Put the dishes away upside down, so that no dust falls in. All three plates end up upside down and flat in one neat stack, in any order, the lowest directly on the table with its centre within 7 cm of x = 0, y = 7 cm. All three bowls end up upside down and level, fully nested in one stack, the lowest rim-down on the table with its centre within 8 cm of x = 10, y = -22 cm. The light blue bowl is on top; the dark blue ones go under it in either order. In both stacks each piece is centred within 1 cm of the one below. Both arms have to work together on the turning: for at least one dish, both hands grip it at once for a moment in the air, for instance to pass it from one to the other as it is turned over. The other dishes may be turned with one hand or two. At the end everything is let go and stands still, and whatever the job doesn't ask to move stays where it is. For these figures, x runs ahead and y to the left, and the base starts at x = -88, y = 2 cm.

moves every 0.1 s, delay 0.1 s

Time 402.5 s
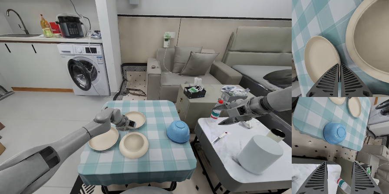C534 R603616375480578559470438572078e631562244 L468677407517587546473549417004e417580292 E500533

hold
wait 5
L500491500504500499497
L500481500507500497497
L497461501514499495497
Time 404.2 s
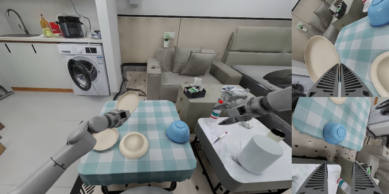C534 R603616375480578559470438572078e631562244 L472637400536550579546564439004e409595256 E500533

L507486479493484464497
L507488479492485464497
L506487481493486463497
L505489481492487462497
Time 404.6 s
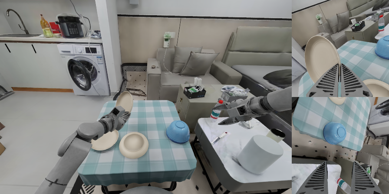C534 R603616375480578559470438572078e631562244 L476631392542536583582525448004e422605241 E500533

L505491481491488462497
L505492481491489462497
L505494482490490462497
L504496482489491462497
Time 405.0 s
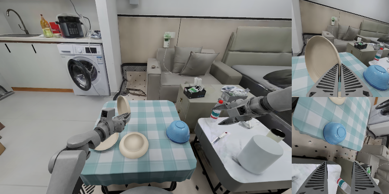C534 R603616375480578559470438572078e631562244 L480626385545523586588472462004e440610229 E500533

L505496482489493462497
L506498482489495462497
L507499482489495462497
L508501483488497461497e526496493
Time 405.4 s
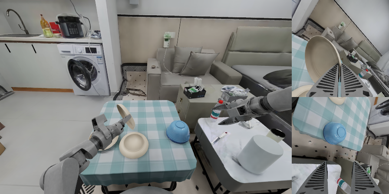C534 R603616375480578559470438572078e631562244 L483623378546511588562425476004e456610224 E500533

L508501483488498461497e516496495
L504506483487499465497
L506504484488500465497
L505504489492500475497
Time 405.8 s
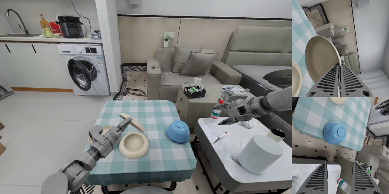C534 R603616375480578559470438572078e631562244 L486619372547498588513401491004e463608221 E500533

L503507492494500485497
L501505495497500493497
L500505497
L499502498
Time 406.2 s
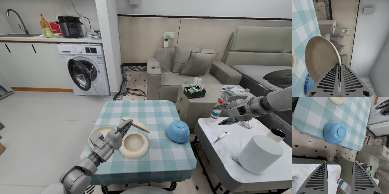C534 R603616375480578559470438572078e631562244 L487620370547496588500400496004e463608220 E500533

L499501498
L499501498
L499501498
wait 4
L499510499
L497519498
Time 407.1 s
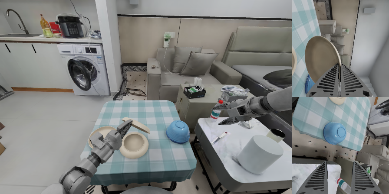C534 R603616375480578559470438572078e631562244 L486621369547496588499400495004e461608220 E500533

L497526498e472503494
L498526499500501500497e468502494
L491526491499500500514
L490521485499500500508
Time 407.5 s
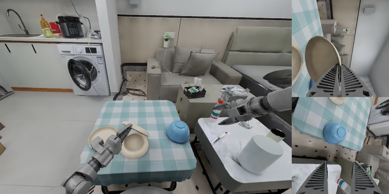C534 R603616375480578559470438572078e631562244 L485630368547495588499400495005e453608217 E500533

L488523478500500500514e474495481
L484529474500499500508e468493479
L482537472499499501511
L484538474499500501508
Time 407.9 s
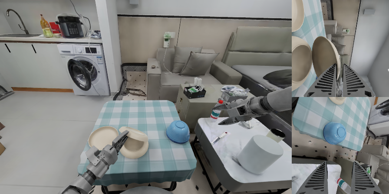C534 R603616375480578559470438572078e631562244 L479639358546494588498400494021e444607211 E500533

L489542479497500502509
L492543483495500503506
L494542487494500504508
L494542489493500504506
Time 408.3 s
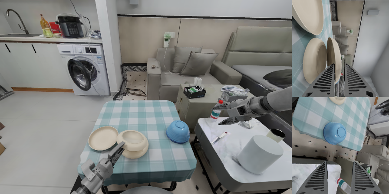C534 R603616375480578559470438572078e631562244 L475655351547500588501400500031e440606209 E500533

L497537492490501506508
L499531496488501508506
L499522497489500507507
L499519495490500505505
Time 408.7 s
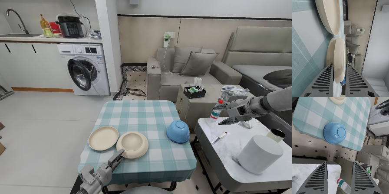C534 R603616375480578559470438572078e631562244 L474668349546518587511402515039e439605208 E500533

L496511490494500503500e497496491
L493503486e492494488
L498502496
L505500508
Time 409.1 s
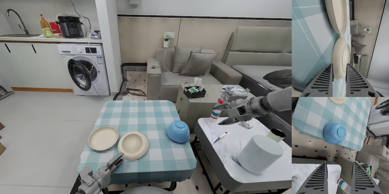C534 R603616375480578559470438572078e631562244 L472671345546524585513403521041e439605206 E500533

L509496518
L512494522
L511492521
L510491519
